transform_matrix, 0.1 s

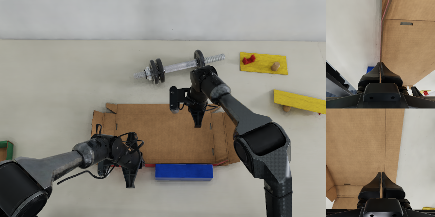R 400 -112 43, -2 -1 -100, 100 0 -2, 3. L 216 65 40, 3 -32 -95, 100 3 2, 3. Camera 11 0 909, 42 0 -91, 2 -100 1
right matrix: -0.003 1.000 -0.019 0.400 1.000 0.003 -0.008 -0.112 -0.008 -0.019 -1.000 0.043; gripper: 0.003
left matrix: -0.020 0.999 0.028 0.216 0.946 0.028 -0.324 0.065 -0.325 0.020 -0.946 0.040; gripper: 0.003

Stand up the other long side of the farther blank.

right matrix: 0.275 0.961 -0.028 0.408 0.959 -0.271 0.087 -0.133 0.076 -0.051 -0.996 0.060; gripper: 0.010
left matrix: -0.020 0.999 0.029 0.216 0.945 0.028 -0.324 0.065 -0.325 0.021 -0.945 0.040; gripper: 0.000
